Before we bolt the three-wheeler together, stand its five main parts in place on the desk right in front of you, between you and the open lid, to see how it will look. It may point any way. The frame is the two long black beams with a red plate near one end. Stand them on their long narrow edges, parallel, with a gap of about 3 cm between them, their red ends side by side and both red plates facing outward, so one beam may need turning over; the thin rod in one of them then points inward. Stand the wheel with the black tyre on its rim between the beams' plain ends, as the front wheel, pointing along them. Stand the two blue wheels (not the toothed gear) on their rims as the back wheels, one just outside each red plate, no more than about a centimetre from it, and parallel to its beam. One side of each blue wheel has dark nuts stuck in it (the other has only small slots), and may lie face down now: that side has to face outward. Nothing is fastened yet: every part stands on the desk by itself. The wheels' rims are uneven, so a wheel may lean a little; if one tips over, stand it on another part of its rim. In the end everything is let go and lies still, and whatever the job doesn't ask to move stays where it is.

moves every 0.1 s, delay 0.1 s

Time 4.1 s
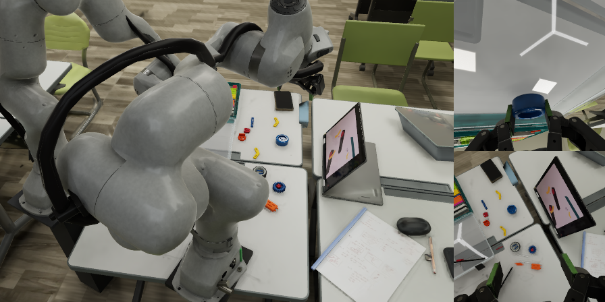C543 R548643457521588542588501452087e463599333 L440731532482583552405498470047e389581484

L496473474485509505490
L497489465482509506490
L499489467483508505490
L499490465483509504490
L498492463483509505490
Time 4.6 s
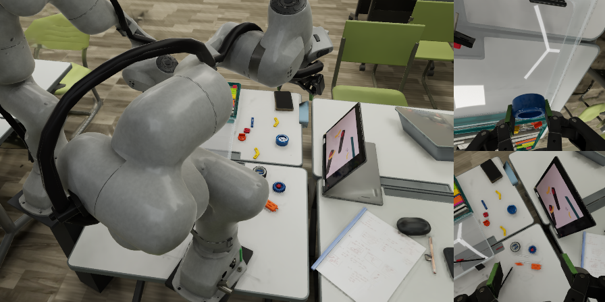C543 R548643457521588542588501452087e463599333 L440720518482593531402485488047e377574470

L499494464483509505490
L500494464483509505490
L500496464483509505490
L499497465483509505490
L500498464484509504490
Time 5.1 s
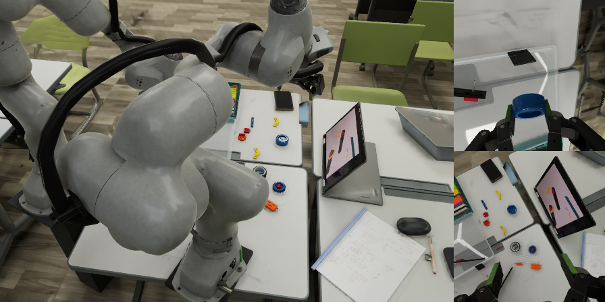C543 R548643457521588542588501452087e463599333 L439718500476597506404476512047e375573464

L500499464483509504490
L501500464483509505490
L501500465483509505490
L502501465483509504490
L500502464483509504490
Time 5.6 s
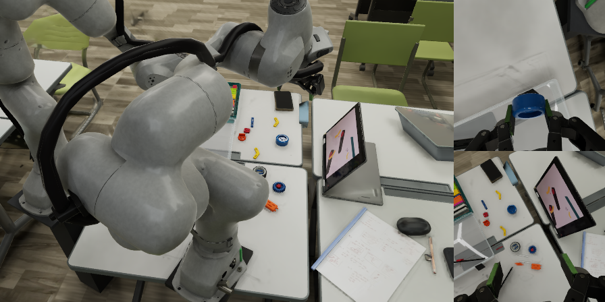C543 R548643457521588542588501452087e463599333 L438718482467593482410475535047e379574466

L500503464483509505490
L501504465484509505490
L502505466483509504490
L501505466483509504490
L501507466483509505490
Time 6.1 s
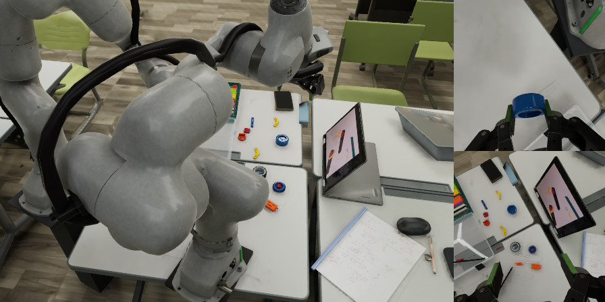C543 R548643457521588542588501452087e463599333 L438720464455581463420482557047e388578473

L502509467484509505490
L502505480491505503490
L501506485492505502490
L499506485491506502490
L500510481490506503490
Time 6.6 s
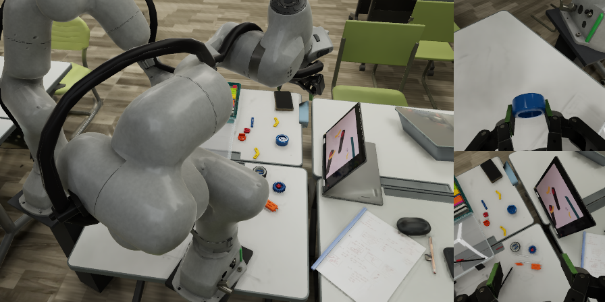C543 R548643457521588542588501452087e463599333 L438724451445569453429491570047e399585482

L502508490494503502490e512516521
L501505496496502501490e506513520
L500506498496502501490
L499510496495503502490
L501508495497503501490
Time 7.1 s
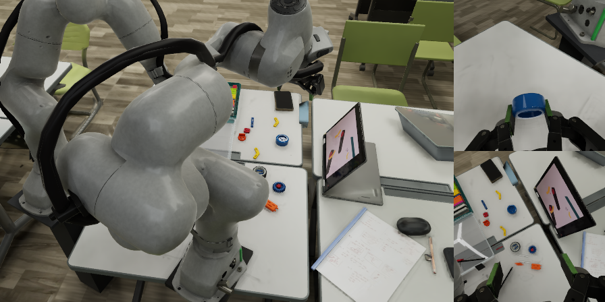C543 R548643457521588542588501452087e463599333 L438729447440561449433497574047e405592490

L501505498497502501490
L500505499497502501490e502513518
L500507498497502501490e503516522
L501506498497501501490
L500502499
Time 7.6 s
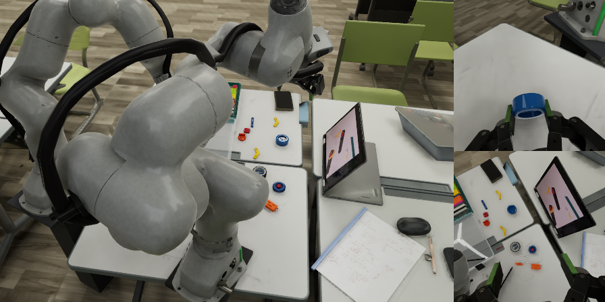C543 R548643457521588542588501452087e463599333 L438733445437557447436500577047e408599497

hold
hold
hold
hold
hold
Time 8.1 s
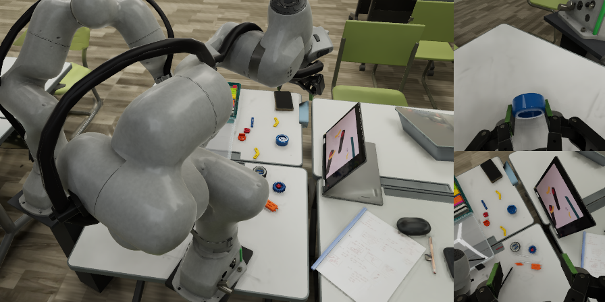C543 R548643457521588542588501452087e463599333 L438733445437557448436500577047e409600498

L502501500
L503503501
L503505501
L501506500e500509512
L500506500e498510514
L501505500
L500505501
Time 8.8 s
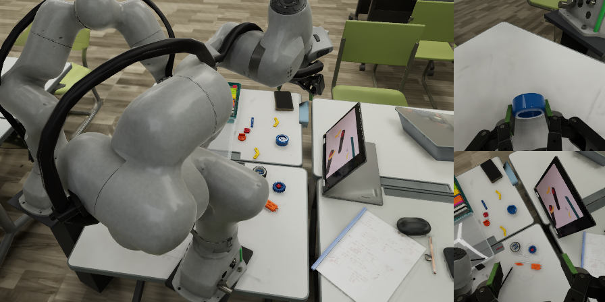C543 R548643457521588542588501452087e463599333 L438735445437556447436500577047e409603501

L501505499
L501506499e499508510
L501508500e499510513
L500500500
L500500500500500500490
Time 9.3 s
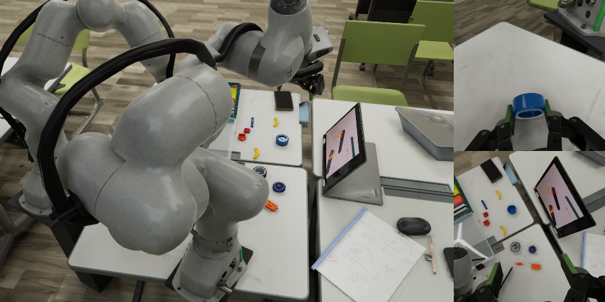C543 R548643457521588542588501452087e463599333 L438735445436556447436500577047e408605504

hold
hold
L500501500500500500529
L500500500500500500529
L500500500500500500529
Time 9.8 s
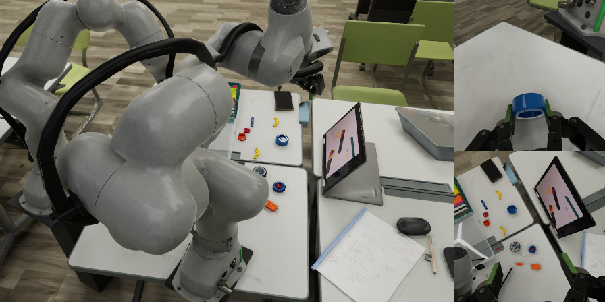C543 R548643457521588542588501452087e463599333 L438735445436556447436500577051e408605504

L500499500500500500521
L500490500500500500511
L500481500e488492504
L500468500e482483501
L499462500
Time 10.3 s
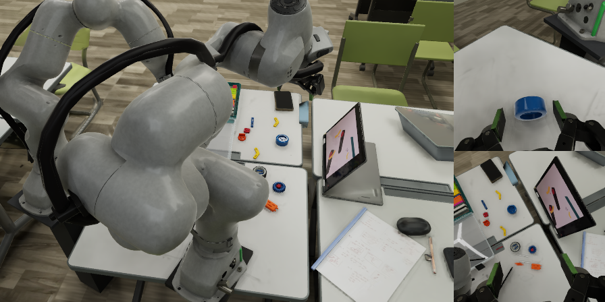C543 R548643457521588542588501452087e463599333 L439730445436556447437500577076e406603504

L498476500
L498491498
L498503497
L500502499
hold
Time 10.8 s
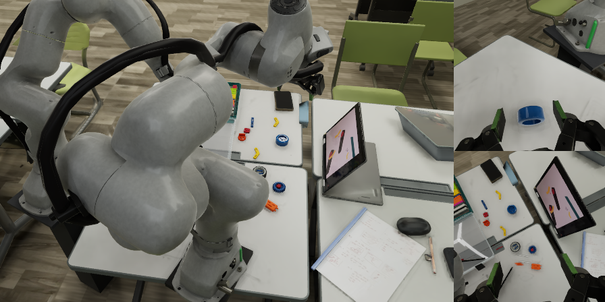C543 R548643457521588542588501452087e463599333 L438722445436556447436500577076e401598503

hold
hold
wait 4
L511496507501496500500
L523492513502491500500
L531492518502489499500
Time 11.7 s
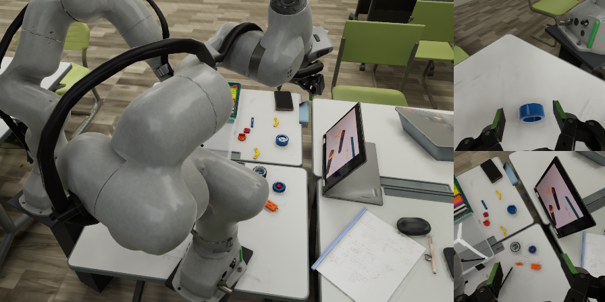C543 R548643457521588542588501452087e463599333 L442721447438557445433499574076e401598503

L528495517501490500500
L528498516502490500500
L530498516502490500500
L529498516502490500500
L529499516501490500500
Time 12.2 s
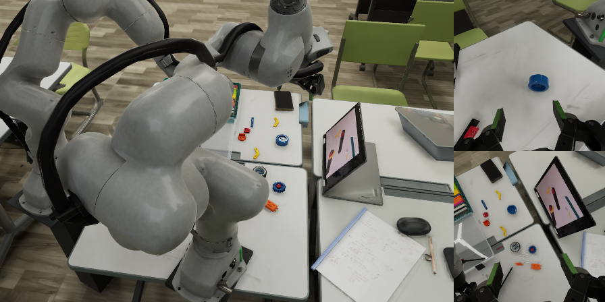C543 R548643457521588542588501452087e463599333 L457719456451560437420498560076e400599506

L529500517501490500500
L530500517502490500500
L530500516502490500500
L530501515502490500500
L531502516502490500500
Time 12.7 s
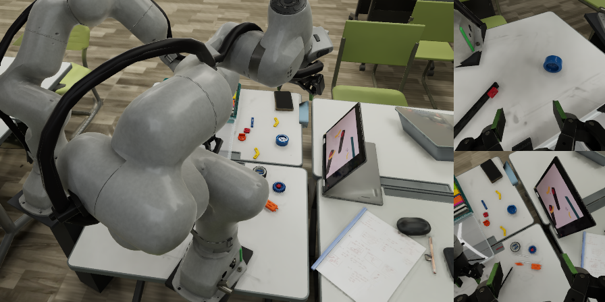C543 R548643457521588542588501452087e463599333 L472718465463562431410497544076e401603509

L530501517502490500500
L530501517502490500500
L530501517502490500500
L530502516501490500500
L530502516501490500500
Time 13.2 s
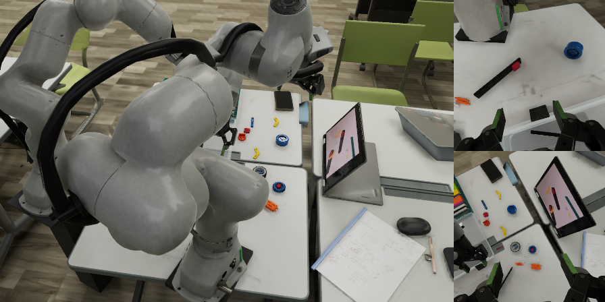C543 R548643457521588542588501452087e463599333 L487718473477565428404496527076e404607511

L530502517502490500500
L531502517502490500500
L531502516502490500500
L530503517502490500500
L529503518502490500500
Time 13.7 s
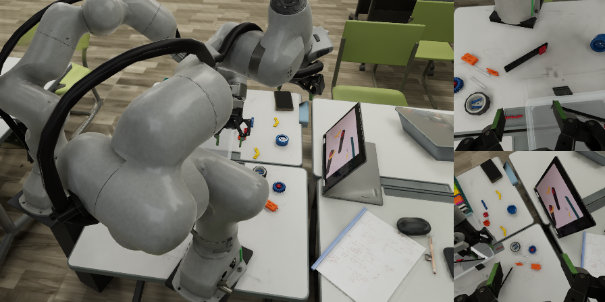C543 R548643457521588542588501452087e463599333 L503718482491568427400496509076e407612512

L530502517502490500500
L530503517502490500500
L530504517502490500500
L530503518502490500500
L530503518501490500500
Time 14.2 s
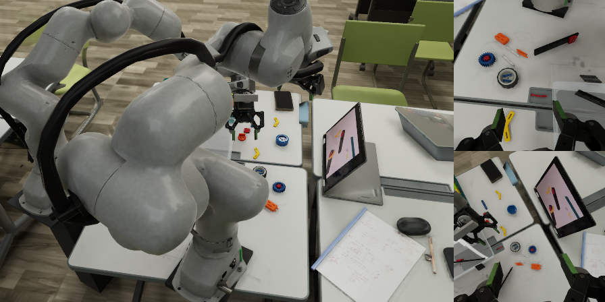C543 R548643457521588542588501452087e463599333 L518719491505571429401497490076e411617512

L531504517501489500500
L530505517502489500500
L530504517502490500500
L530503517502490501500
L530505519502490500500
